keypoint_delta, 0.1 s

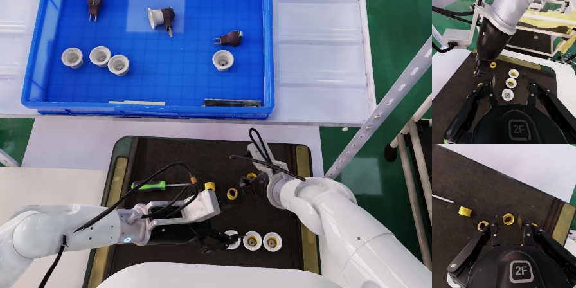R 100 968 366, -20 86 47, 92 0 39, 43. L 49 832 209, 79 58 20, 27 -4 -96, 65. Camera 1033, 0 90 43, 100 0 0

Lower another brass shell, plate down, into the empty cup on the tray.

R501511499530499512470499487 L493427531497501507502497495
